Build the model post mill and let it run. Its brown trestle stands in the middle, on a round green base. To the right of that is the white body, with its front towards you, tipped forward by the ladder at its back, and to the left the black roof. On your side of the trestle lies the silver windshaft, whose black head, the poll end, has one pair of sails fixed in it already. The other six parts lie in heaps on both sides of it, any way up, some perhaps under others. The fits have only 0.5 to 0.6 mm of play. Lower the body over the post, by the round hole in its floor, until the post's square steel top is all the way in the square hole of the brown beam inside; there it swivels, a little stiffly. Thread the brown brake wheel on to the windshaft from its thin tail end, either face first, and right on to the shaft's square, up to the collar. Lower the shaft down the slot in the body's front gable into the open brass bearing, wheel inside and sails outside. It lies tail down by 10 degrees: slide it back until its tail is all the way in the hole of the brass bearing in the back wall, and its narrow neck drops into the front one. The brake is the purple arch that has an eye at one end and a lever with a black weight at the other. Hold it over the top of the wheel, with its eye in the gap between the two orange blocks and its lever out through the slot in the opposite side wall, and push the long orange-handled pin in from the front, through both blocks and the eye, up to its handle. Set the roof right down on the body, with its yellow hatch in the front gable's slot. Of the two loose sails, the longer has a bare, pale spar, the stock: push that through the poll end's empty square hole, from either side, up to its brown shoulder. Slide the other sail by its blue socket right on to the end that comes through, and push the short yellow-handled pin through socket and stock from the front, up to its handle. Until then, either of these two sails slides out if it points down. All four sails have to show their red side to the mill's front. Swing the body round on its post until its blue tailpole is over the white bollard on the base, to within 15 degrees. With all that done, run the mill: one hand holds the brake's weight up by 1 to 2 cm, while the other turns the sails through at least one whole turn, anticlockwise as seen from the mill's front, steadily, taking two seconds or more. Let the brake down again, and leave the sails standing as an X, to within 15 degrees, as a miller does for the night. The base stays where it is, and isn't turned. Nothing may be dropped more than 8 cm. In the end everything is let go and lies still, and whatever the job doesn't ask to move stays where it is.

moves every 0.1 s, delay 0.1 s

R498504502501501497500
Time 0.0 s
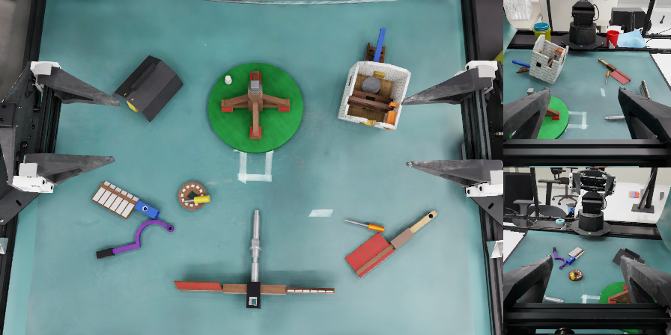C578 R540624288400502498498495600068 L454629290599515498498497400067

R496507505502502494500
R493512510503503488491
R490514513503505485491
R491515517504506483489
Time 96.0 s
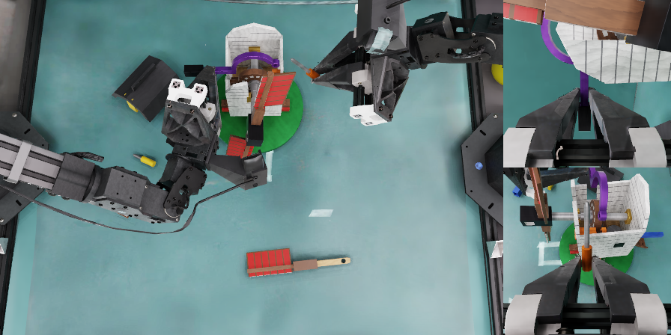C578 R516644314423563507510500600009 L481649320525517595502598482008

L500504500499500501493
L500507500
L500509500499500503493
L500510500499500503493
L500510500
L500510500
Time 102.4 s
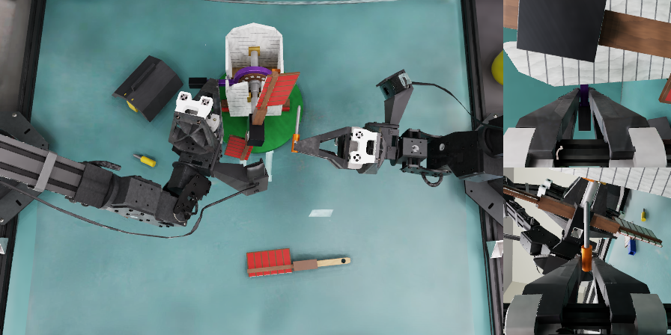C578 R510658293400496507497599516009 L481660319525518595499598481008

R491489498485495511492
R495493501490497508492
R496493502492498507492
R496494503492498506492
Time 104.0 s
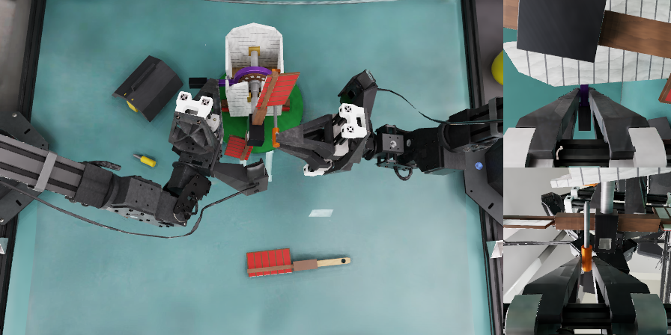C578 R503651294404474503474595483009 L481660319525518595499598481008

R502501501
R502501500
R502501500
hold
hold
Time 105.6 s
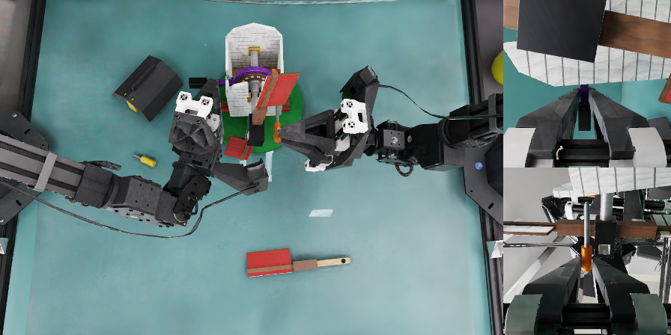C578 R503652296403474503474595483009 L481660319525518595499598481008

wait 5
R500499501
R500499503
R500500503
R500500503
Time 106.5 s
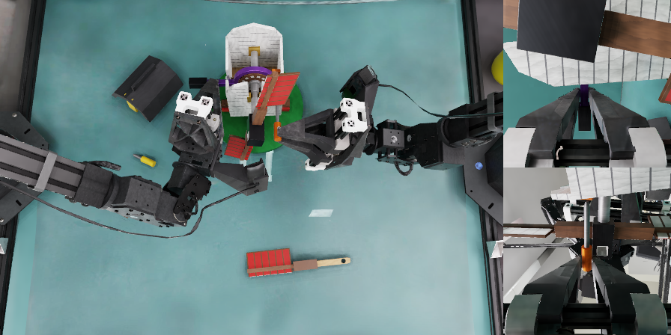C578 R503652297403475504474595483009 L481660319525518595499598481008

R499500503
R499500503
R500500504
R500500504
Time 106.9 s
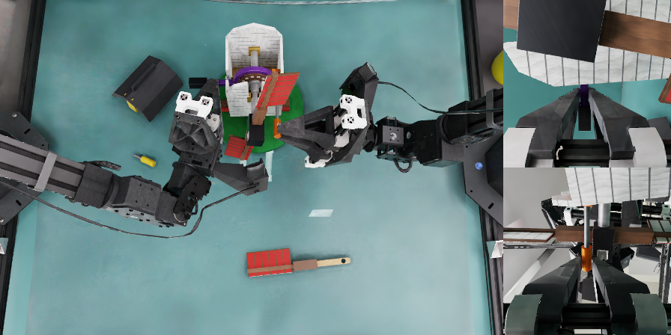C578 R503652298403475504474595483009 L481660319525518595499598481008

R500500504
R500500502
hold
hold
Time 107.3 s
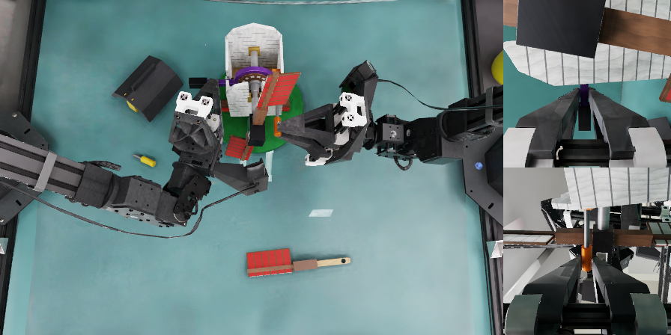C578 R503652298403475503474595483009 L481660319525518595499598481008

hold
R499500503500501500508
R499500504
R500501507
R500501508
R500501508
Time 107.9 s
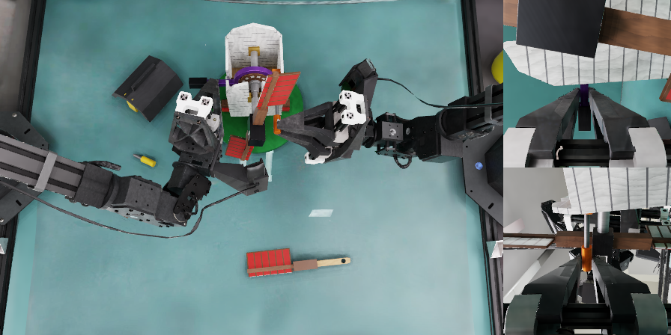C578 R503653300403475504475595483009 L481660319525518595499598481008

R500501507
R499501508
R499501507
R499501507
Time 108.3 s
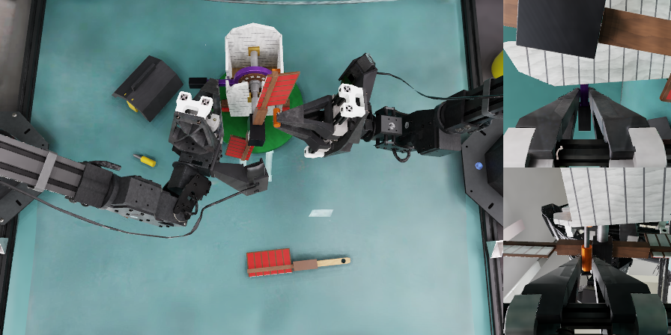C578 R503653303403475504474595483009 L481660319525518595499598481008

R500501506
R500500506
R500500507
R500500507
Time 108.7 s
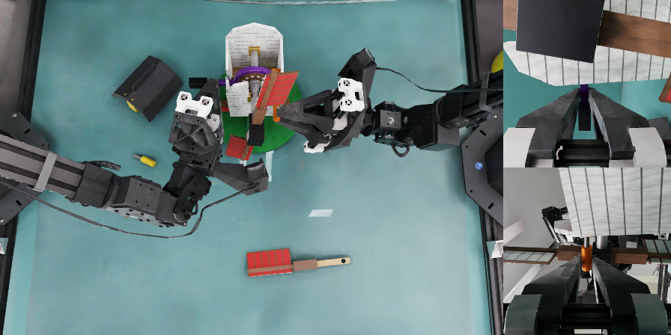C578 R503653305403475504474595483009 L481660319525518595499598481008

R499501508
R499501508
R500501509
R500501506
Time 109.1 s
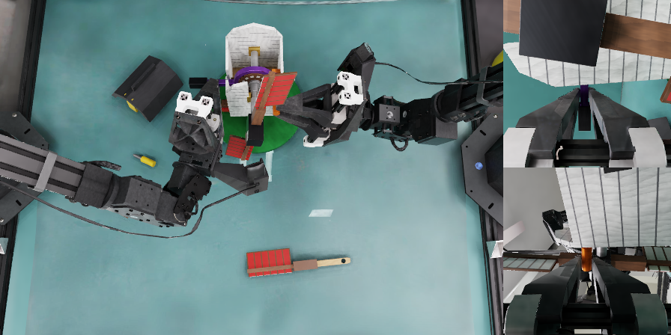C578 R503654307403475504475595483009 L481660319525518595499598481008

R500501506
R499500504
R499500504
R500500504
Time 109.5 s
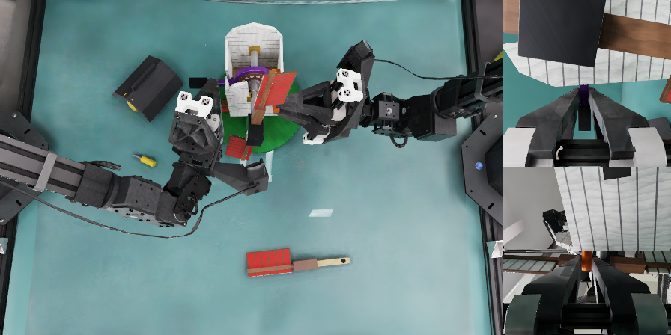C578 R503654308403474503474595483009 L481660319525518595499598481008

R500500504
R500500504
R500500504
R500500503
R500500503
R500500503
R500500501500501500490
R500500499
R501500499500500500514 L499500500500500500514
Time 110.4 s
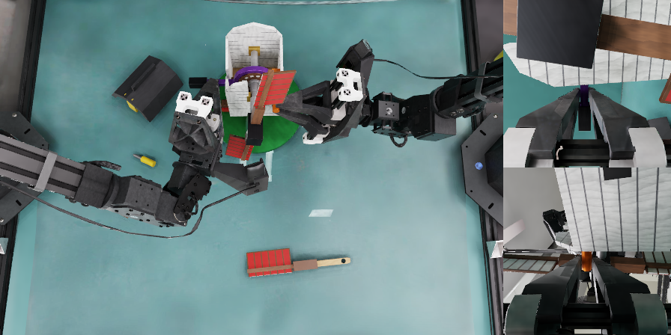C578 R503654308403474503474595483009 L481660319525518595499598481008

R500500499500500500513 L500500500500501500512
R500500499500500500510 L500500500500500500509
R500500494
R500500493
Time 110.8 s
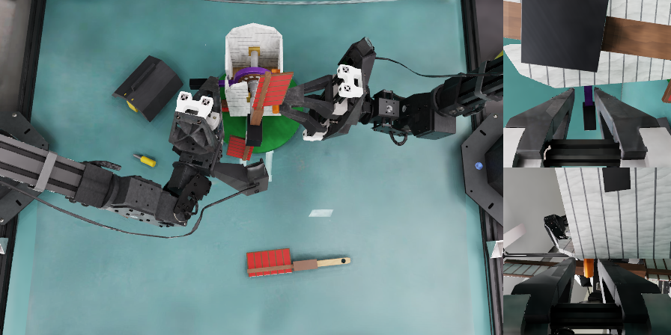C578 R503654310403475505474595483021 L481660319525518595499598481018

R499500492
R499500493
R500500494
R507502495 L498498492
R515504496 L496497485
R520509495502499497500 L491493478497498499500
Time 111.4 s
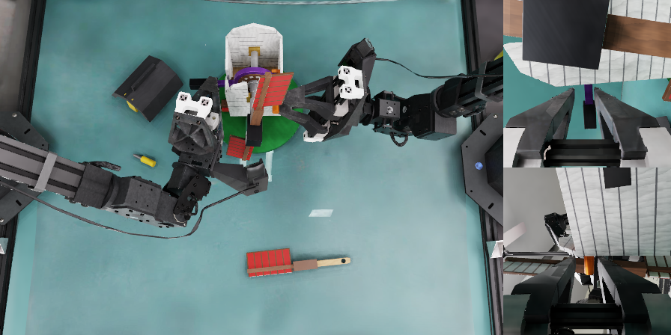C578 R505654308404474504474595482021 L480659318524518595499598482018

R522514495504500494500 L487489476495496499500
R513517491507499490500 L482483486489491497500
R503517487510498486500 L479481497485487495500
R497518484513497484500 L477481504483485495500
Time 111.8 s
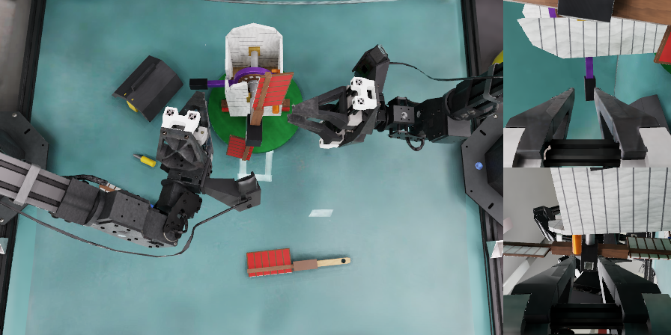C578 R509660306401484501484598489021 L474656312516527595502596472018

R496519481514496483500 L477484506482485496500
R498520480514496483500 L477487506481485497500
R500519482514496483500 L478490505481485497500
R503519485515496483500 L479494504480485497505
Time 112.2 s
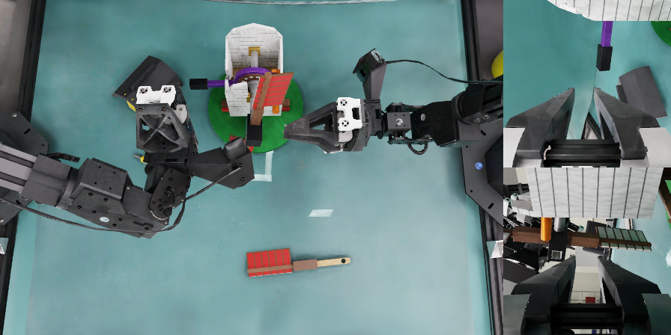C578 R507666300400505496505600506021 L466652313501547588511588454018

R504518488515496483500 L481497504480486498505
R507517490515496483500 L483499505480486498500
R509517491515496484500 L484499505481486498500
R511516494515496484500 L485499506481485497500
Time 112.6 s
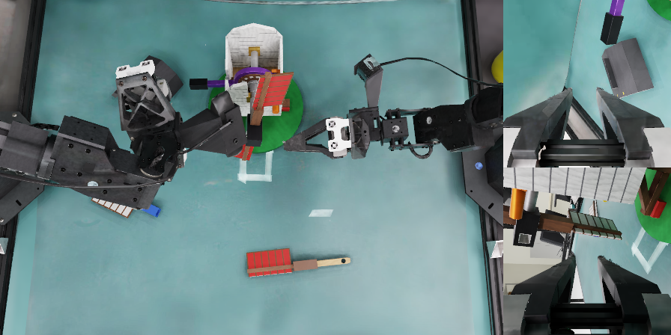C578 R508672296404526494524594525021 L459653315487566574521575437023

R513516497515496484500 L486499506481485496500
R515514501515496484500 L488498508481485496500
R517514503516496483500 L488498509481485496500
R519512506516496483500 L489499509482485496500
